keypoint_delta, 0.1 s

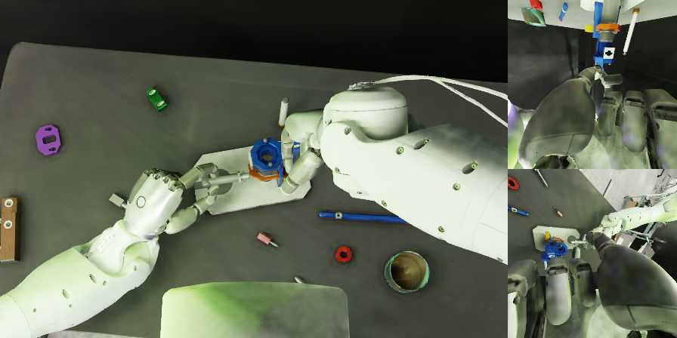R 52 732 204, -21 89 -41, -18 -45 -87, 25, tips -50 -73 198, -47 -105 197, -29 -73 101, -9 -77 96, 10 -85 87. L -67 905 247, 81 37 46, -12 -66 74, 12, tips -41 86 192, -42 106 191, -23 80 98, -2 81 92, 15 86 84. Camera 1053, 0 96 28, 100 0 0

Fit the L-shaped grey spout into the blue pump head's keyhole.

R500500500501502504499498496t500499500i500501500m500500500 L496527518497502502494488522t500500500m500500500
